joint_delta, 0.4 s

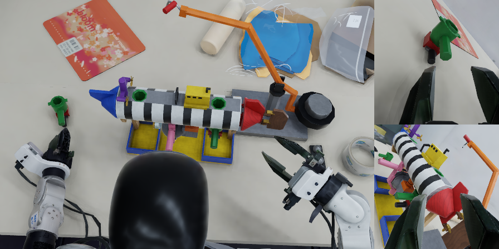R joints 17 -53 -28 -22 40 -26 46, 234 -175 233, 64 76 6, 58 -54 61, 32. L joints -8 39 2 6 -84 -3 1, 350 289 48, 98 10 -17, 19 -68 71, 35. Camera -101 -28 893, 50 1 -87, 3 -100 0

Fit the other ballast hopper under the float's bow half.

R500500500500500500500501 L506503502505499501497501
